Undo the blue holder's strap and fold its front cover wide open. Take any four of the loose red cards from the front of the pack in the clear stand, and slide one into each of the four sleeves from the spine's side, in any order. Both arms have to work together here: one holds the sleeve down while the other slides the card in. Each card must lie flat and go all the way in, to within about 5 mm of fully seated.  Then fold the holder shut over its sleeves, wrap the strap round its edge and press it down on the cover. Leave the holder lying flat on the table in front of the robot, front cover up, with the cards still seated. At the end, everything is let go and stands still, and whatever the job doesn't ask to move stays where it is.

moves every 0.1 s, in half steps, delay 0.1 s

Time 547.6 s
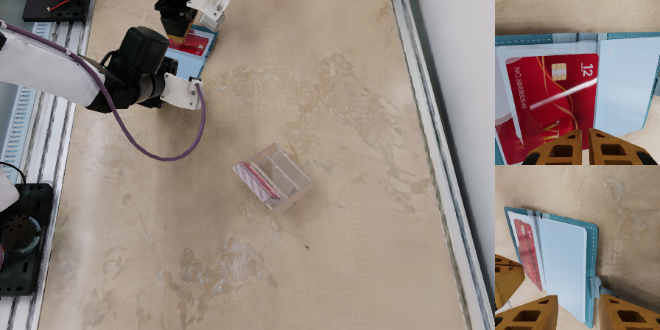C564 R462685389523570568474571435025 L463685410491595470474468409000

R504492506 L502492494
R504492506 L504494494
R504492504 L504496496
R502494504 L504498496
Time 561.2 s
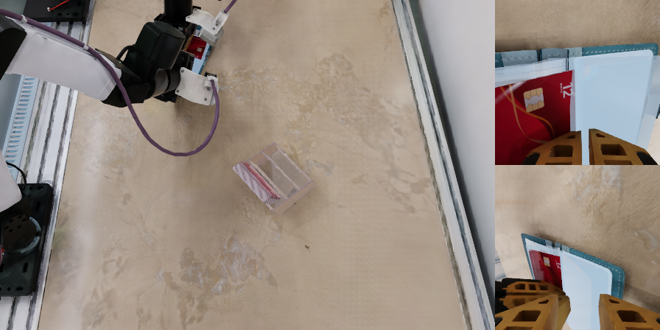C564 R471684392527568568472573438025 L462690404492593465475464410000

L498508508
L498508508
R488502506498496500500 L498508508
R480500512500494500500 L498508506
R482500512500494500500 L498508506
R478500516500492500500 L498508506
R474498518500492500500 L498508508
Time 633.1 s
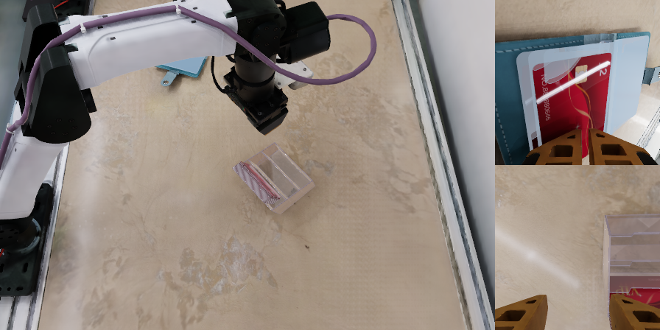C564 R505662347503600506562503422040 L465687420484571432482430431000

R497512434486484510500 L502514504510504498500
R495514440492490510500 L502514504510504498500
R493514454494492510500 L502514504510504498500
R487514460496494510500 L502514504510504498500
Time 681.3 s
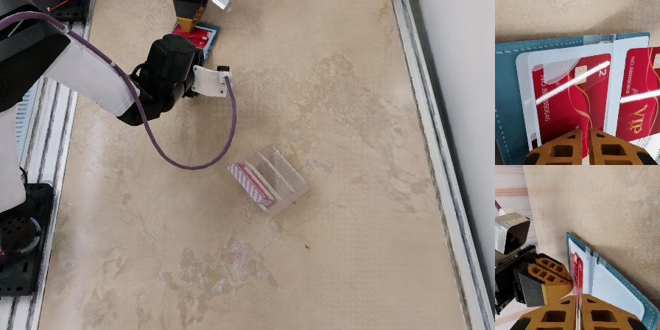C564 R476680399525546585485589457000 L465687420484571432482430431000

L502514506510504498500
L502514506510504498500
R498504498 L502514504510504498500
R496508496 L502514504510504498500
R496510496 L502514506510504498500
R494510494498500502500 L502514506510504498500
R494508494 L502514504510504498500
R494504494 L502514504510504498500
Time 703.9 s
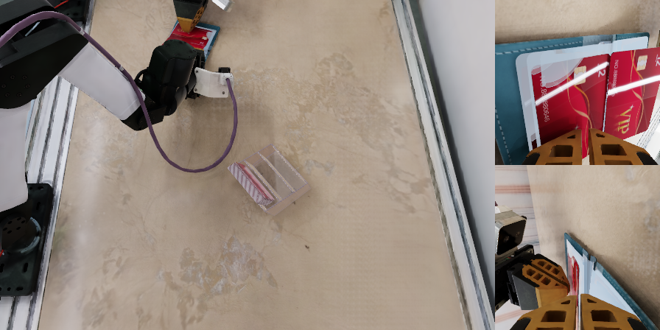C564 R476682401525542587487591460000 L466687420484571432482430431000

R490528506490498510500 L500514506510504498500
R490528504490498510500 L500514506510504498500
R488528504488500510500 L500514506510504498500
R488528504488500510500 L500514506510504498500
R488528502488500510500 L500514506510504498500
R488528502488500510500 L500514506510504498500
R490528502488500510500 L500514506510504498500
R488528504488500510500 L500514506510504498500
R488528504488498510500 L500514506510504498500
R488528502488500510500 L500514506510504498500
R490528502488500510500 L500514506510504498500
R488528502488500510500 L500514506510504498500
R488528502488500510500 L500514506510504498500
R488528504490498510500 L500514506510504498500
R488528502488500510500 L500514506510504498500
R488528502488500510500 L500514506510504498500
R488528502488500510500 L500514506510504498500
R488528502488500510500 L500514506510504498500
R488528502488500510500 L500514506510504498500
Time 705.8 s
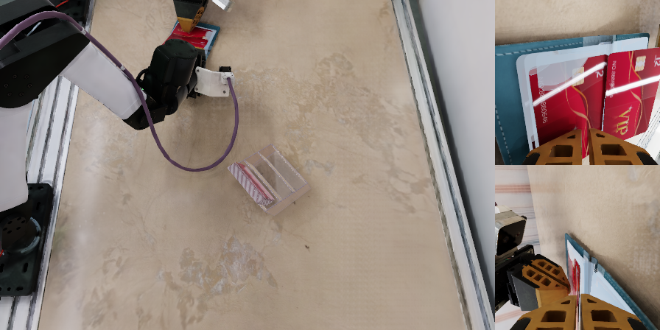C564 R477682401524542587487591460000 L466687420484571432482430431000

R490528502490500510500 L500514506510504498500
R488528502490500510500 L500514506510504498500
R488528502490500510500 L500514504510504498500
R488528500490500510500 L500514506510504498500
R488528500490500510500 L500514506510504498500
R492522504492500506500 L500514506510504498500
R494516506494500504500 L500514506510504498500
R496510508496500502500 L500514506510504498500
R498502510500500500500 L500514506510504498500
R502498512502500498500 L500514506510504498500
R504492514504500496500 L500514506510504498500
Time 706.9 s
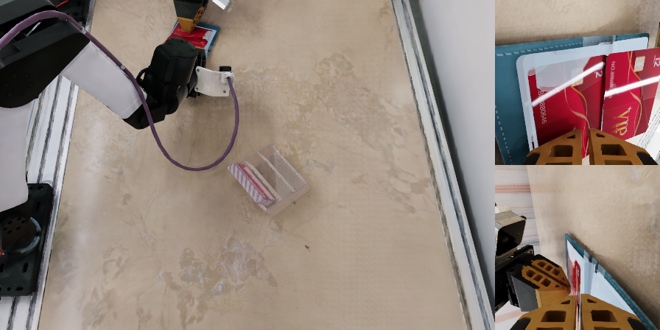C564 R477682401524542587487591460000 L466687420484571432482430431000

R504488516504500494500 L500514506510504498500
R506484516506500492500 L500514506510504498500
R506484516504500494500 L500514506510504498500
R506482514504500494500 L500514506510504498500
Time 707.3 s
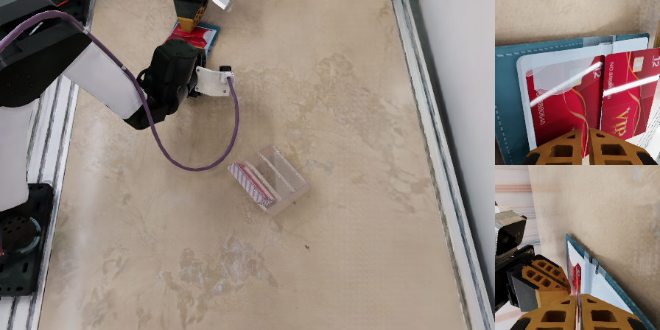C564 R477682402524541588488591460000 L466687420484572432482430431000

R504484514504500494500 L500514506510504498500
R504484514504500494500 L500514506510504500500
R506484514504500494500 L500514506510504500500
R506484514504500494500 L500514506510504498500
R506484514504500494500 L500514506510504500500
R504482514504500494500 L500514506510504498500
R506484514504500494500 L500514506510504498500
R504484512504500494500 L500514506510504500500
R504484512504500496500 L500514506510504500500
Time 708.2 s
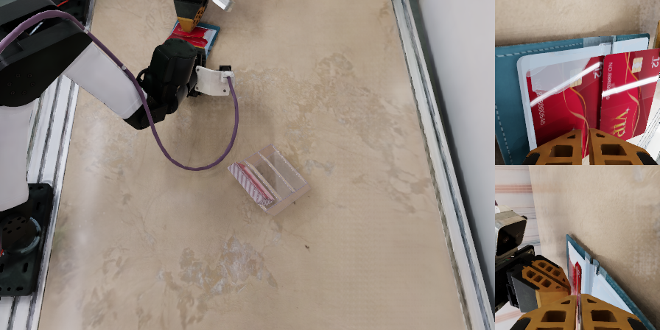C564 R477682402525541588488591460000 L466687420484572432481430431000

R504484512504500496500 L500514506510504500500
R504484512504498496500 L498514504510504500500
R504484512504498496500 L498514504510504500500
R504484510504498496500 L500514506510504500500
R504484510504498496500 L500514506510504500500
R504482510504498496500 L500512504510504500500
R504484510504498496500 L500512506510504500500
R504484510504498496500 L498512506510504500500
R504484510504498496500 L500512504510504500500
R504484510504498496500 L500514506510504500500
R504484510504498496500 L500512506510504500500
R504484510 L500512506510504500500
R504484508 L498512504510504500500
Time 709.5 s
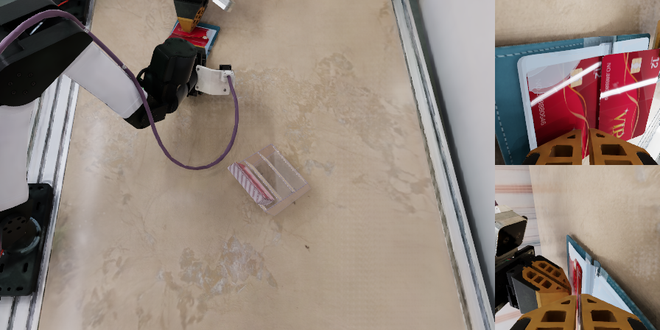C564 R477682403525541588489591461000 L466687420484572432481430431000

R504484508 L498512504510504500500
R500494504500500500500 L500504506510504500500
R496504502496498504500 L500498504510504500500
R496504502 L498498504510504500500
R496504502 L500496510510504500500
R494504500 L502496514510504500500
R494504498 L502498518510504500500
R494504498 L504500522510504500500
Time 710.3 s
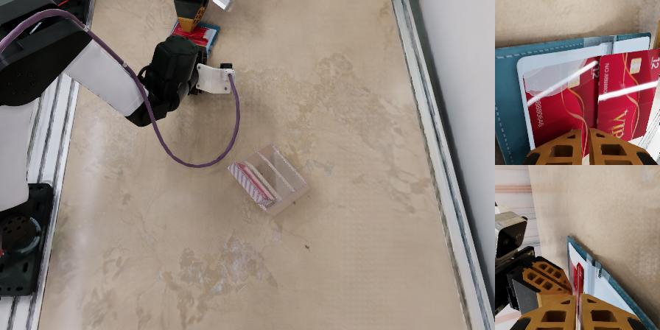C564 R477682403525542587488591460000 L466687420484572432481431431000

R494504498 L502504520508504500500
R496504498 L502510518508504500500
R494504498 L502510518508502500500
R496504498 L502512518508502500500
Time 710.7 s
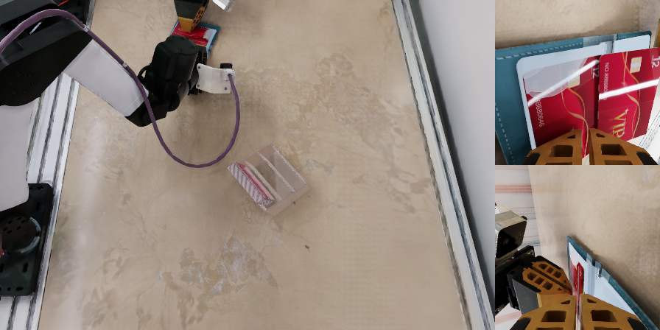C564 R477682403525542587488591460000 L466687420484572433480431431000

R496504496 L502512518510502500500
R496504496 L502512518510502500500
R496504496 L502512518510502500500
R496504496 L502512518510502500500
R496504496 L502512518510502500500
R496504496 L502512518510502500500
R496504496 L502512518510502500500
R496504496 L502512518510502500500
R496504496 L502512518510502500500
R496504496 L502512518510502500500
R496504498 L502512518510502500500
R496504498 L502512518510502500500
R496504498 L502512518510502500500
R496504498 L502512518510502500500
R496504496 L502512518510502500500
R496504496 L502512516510502500500
R496504496 L502512516510502500500
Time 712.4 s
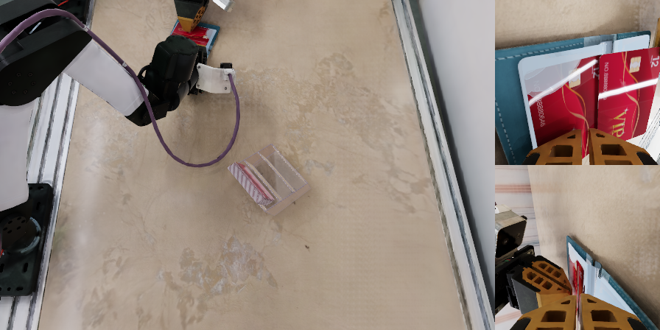C564 R477682403525542587488591460000 L466688420483571432480430431000

R498504496 L502512516510502500500
R498504496 L502512516510502500500
R498504496 L502512516510502500500
R498504496 L502512516510502500500
R498504496 L502512516510502500500
R498504496 L502512516510502500500
R498502496 L500496512510500502500
R498502496 L500480506508500502500
R498502498 L500472508508500500500
R498504498 L502466510508502500500
R498504498 L502470514508502500500
R498504498 L504472516506502498500
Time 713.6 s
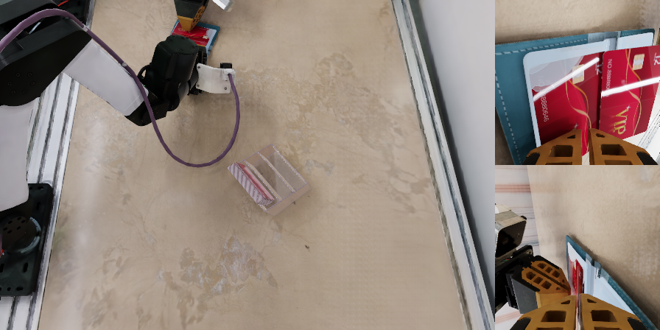C564 R477682403524542587488591459000 L466687421482573434480431430000

R498502498 L504478520
R498502498 L504482522504500498500
R498502498 L506482522
R498502498 L506482516
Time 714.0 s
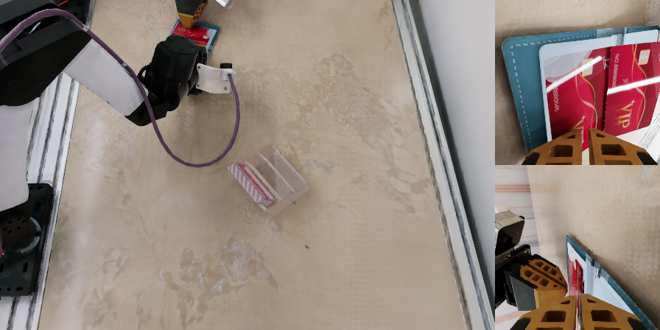C564 R477683403524542587488591459000 L466687423482574435481433429000

R498502498 L504482510
R498502498 L504480504
L504480500
L504480500
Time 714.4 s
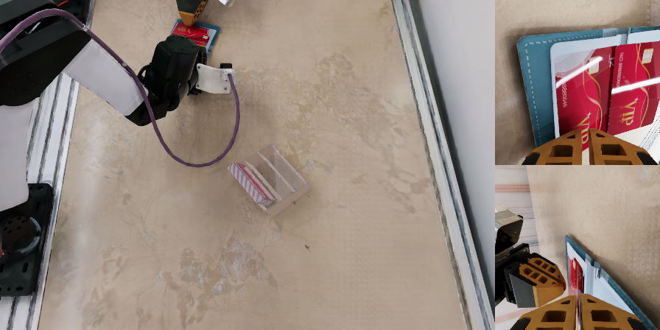C564 R477683403524543587488590459000 L466687424482574436480433428000

L504480500
L502480500
L502480500
L502480500
L502480500
L502480500
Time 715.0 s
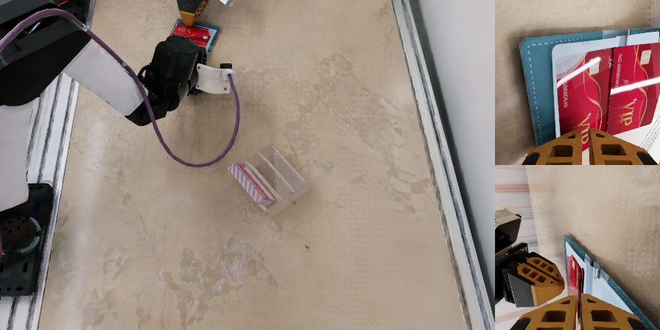C564 R477683403524543587488590459000 L467687424482575436480433428000

L502484500
L500488500
L498490500
L500492500
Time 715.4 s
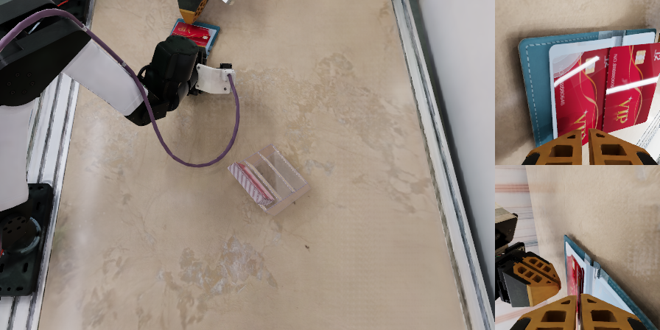C564 R477683403524543587488590459000 L467686424482574436481433428000

L502492500
L502492500
L502492500
L502492500
L502492500
L502492500
L502492500
L504492498
L502494498
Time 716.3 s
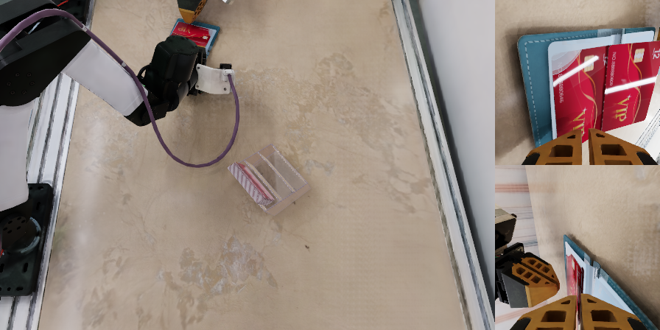C564 R477683403524543587488590459000 L466685424482575436481433428000

hold
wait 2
L502510506
L502518510500500498500
L502522510
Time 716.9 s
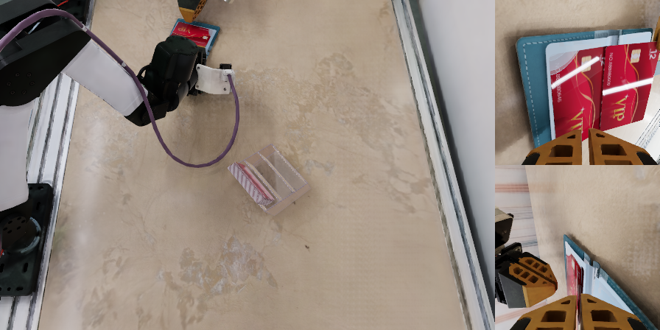C564 R477683403524543587488590459000 L467685424482575436480434428000

L502526510
L502532510
L500538508
L500542506
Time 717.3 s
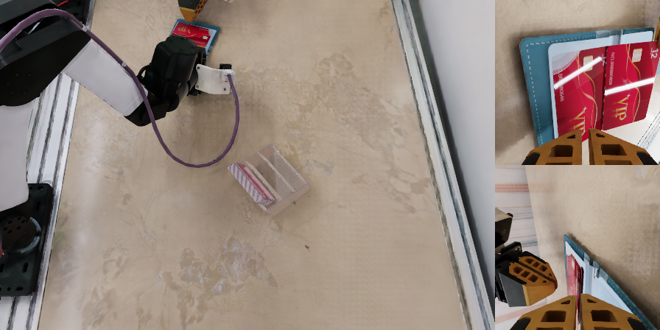C564 R477683403524543587488590459000 L467685425483575436478434428000

L498542506
L494540506
L492532504
L492526502498498506500
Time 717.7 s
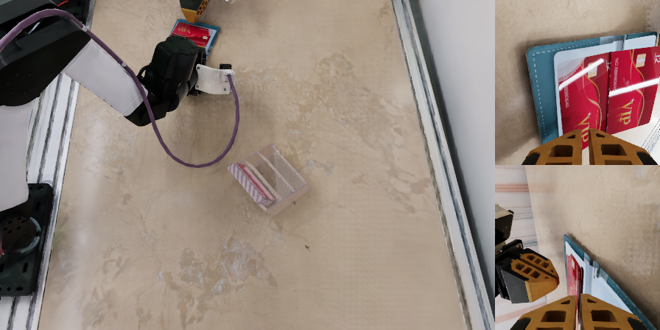C564 R477683403524543587488590459000 L468686425484575436477434428000

L492524502498498506500
L492526502498498506500
L492526502498498506500
L492526502498498506500
L492526502498498506500
L492526502498498506500
L492524502
L496516500
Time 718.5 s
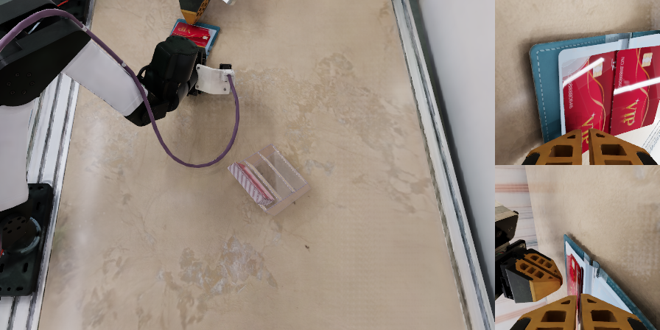C564 R477683403524543587488590459000 L467688425483575436479434428000

L500506498
L500506498
L500506498
L500506498
L500506498
L500506498
L500506498
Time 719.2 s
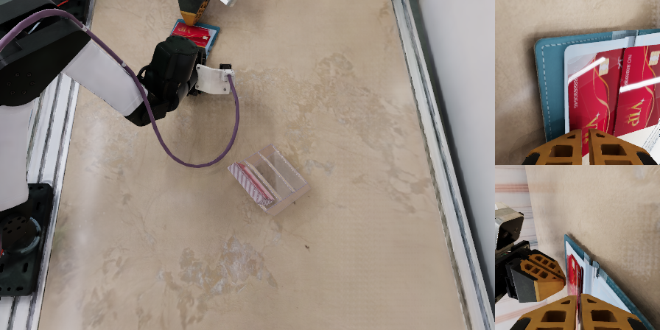C564 R477683403524543587488590459000 L467688425482574436480433428000

L500506498
L500506500
L500506500
R502496504502500498500 L500506500
R502490508 L500506500
R504486510504500496500 L500506500
R506482514506500494500 L500506500
R506480516506500494500 L500506500
R506476516506498492500 L500506500
R506476516506498492500 L500506500
R506478516506500492500 L500506500
R506478516506500494500 L500506500
R506478516506500494500 L500506500
R508478516506500492500 L500506500
R508478516506500492500 L500504500
R508478516506500492500 L500506500
R508478516506500494500 L500506500
R508478516506500492500 L500506500
R508478516506500492500 L500506500
R508478516506500492500 L500506500
R508478516506500492500 L500506500
R508478514506500492500 L500506500
R508478514506500494500 L500506500
R508478514506500494500 L500506500
R508478514506500494500 L500506500
R508478514506500494500 L500506500
R508478514506500492500 L500506500
R508478514506500492500 L500506500
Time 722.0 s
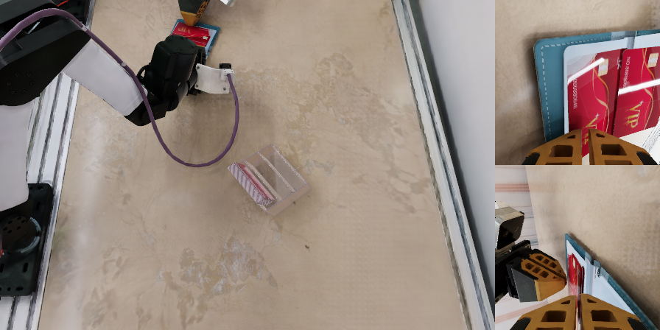C564 R477683403524543587488590459000 L467688425483574435480433429000

R508482512506500494500 L500506500
R510482510506500494500 L500506500
R510482510506500494500 L500506500
R510482510506500494500 L500506500
R510482510506500494500 L500506500
R510482510506500494500 L500506500
R510488510504500494500 L500506500
R510494510504500494500 L500506500
R510496510504500494500 L500506502
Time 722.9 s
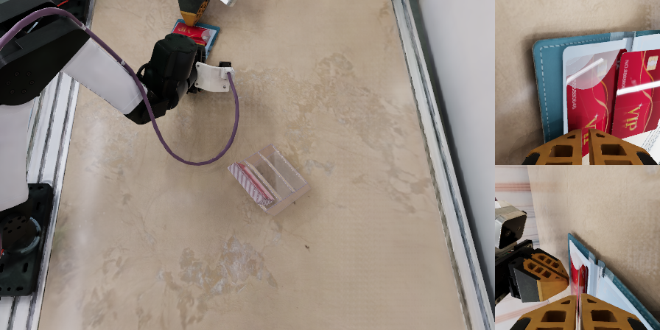C564 R477682404524542587488591460000 L467688425483574435480432429000

R510496508506500494500 L500506502
R512494508506500492500 L500506502
R512490508506500492500 L500506502
R512490508506500492500 L500506502
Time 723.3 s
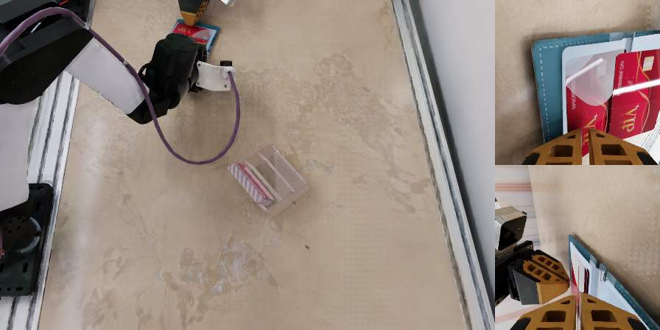C564 R477682405524542588488591460000 L467688425483574434480432429000

R510488508508500490500 L500506502
R510488508506500492500 L500506502
R510488506506500492500 L500506502
R508486506506500492500 L500506502
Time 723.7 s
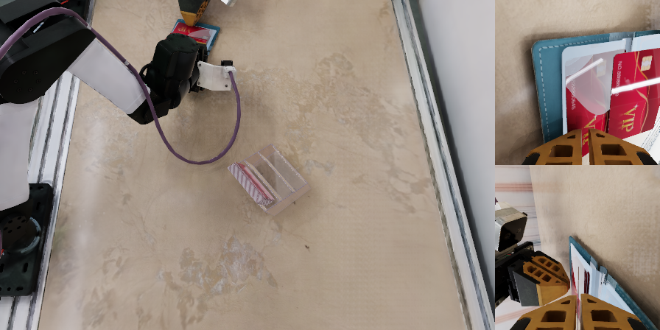C564 R477683405524541588489591461000 L467688425483573434480432429000

R508486506506500492500 L500506502
R508488506506500492500 L500506502
R508488506506500492500 L500506502
R508486506506500492500 L500506502
R508486506506500492500 L500506502
R508488506506500492500 L500506502
R508488506506500492500 L500506502
R508488506506500492500 L500506502
R508488506506500492500 L500506502
R508488506506500492500 L500506502
R508488504504500492500 L500506502
R506486504504500494500 L500506502
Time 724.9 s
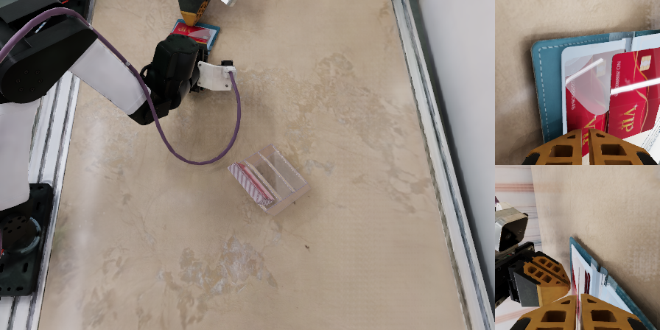C564 R478683405525540588490592461000 L467688425483573434480432429000

R506486504504500494500 L500506502
R506488504504500494500 L498506502
R506488504504500494500 L500506502
R506488504504500494500 L500506502
R506486502 L500506502
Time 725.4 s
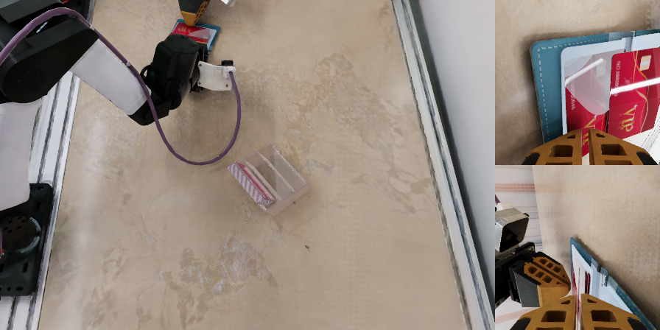C564 R478683406525539588490592462000 L467688425483573434480432429000

R506486502 L500506502
R506488502 L498506502
R506488502 L498506502
R506488502 L498506502
R504488502 L498506502
R506486502502500496514 L498506502
R504488502502500496514 L498506502
R504490502502500496511 L498506502
R500502496 L498506502
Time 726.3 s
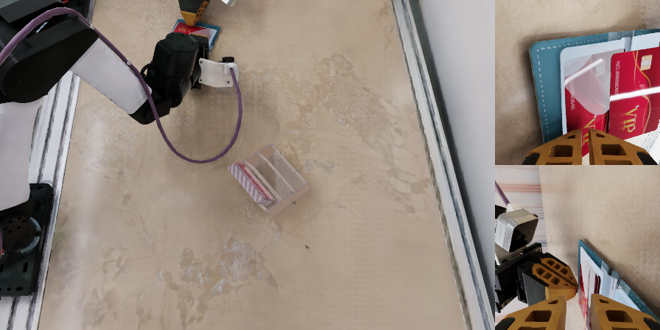C564 R479681407526537589492593464014 L467688425483573434480432429000

R500502496 L498506502
R500504494 L498506502
R500504494498500502514 L498506502
R500504494498500502514 L498506502
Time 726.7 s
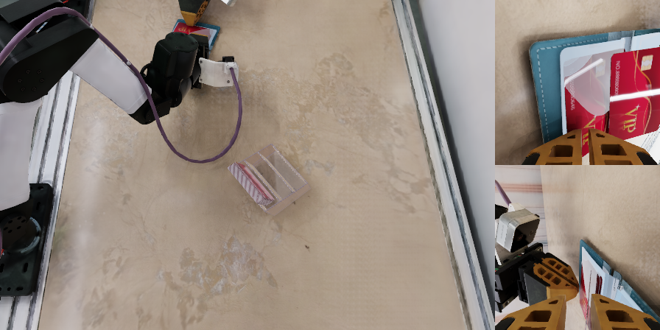C564 R479680407526536590493593465017 L467688425483573434480432429000

R498508494496500502507 L498506502
R496514490494500504500 L498506502
R496516490494500504500 L498506502
R496516490494500504500 L498506502
R496516490494500504506 L498506502
R496516490494500506506 L498506502
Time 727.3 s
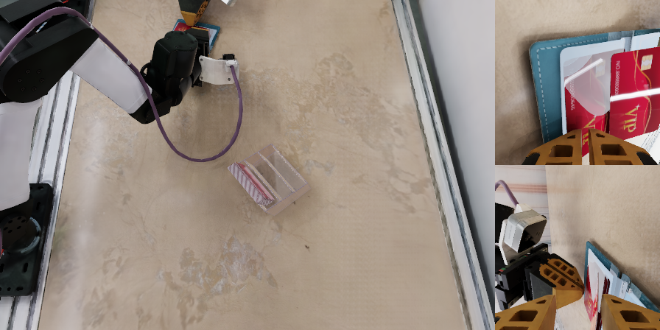C564 R479679407526534590494594466029 L467688425483573434480432429000

R496516490492500506500 L498506502
R494520490492500506500 L498506502
R494520490492500506500 L498506502
R494520490492500506500 L498506502
R496518490492500506500 L498506502
R494520490492500506500 L498506502
R494518490492500506500 L498506502
R494518490492500506500 L498506502
R494520490492500506500 L498506502
R494520490492500506500 L498506502
R494518490492500506500 L498506502
R494518490492500506500 L498506502
R494518490492500506500 L498506502
R494520490492500506500 L498506502
R494520490492500506500 L498506502
R494518490492500506500 L498506502
R494518490492500506500 L498506502
R496518490492500506500 L498506502
R494518490492500506500 L498506502
R494518490492500506500 L498506502
R496518490492500506500 L498506502
R494518490492500506500 L498506502
R494518490492500506500 L498506502
R496518490492500508500 L498506502
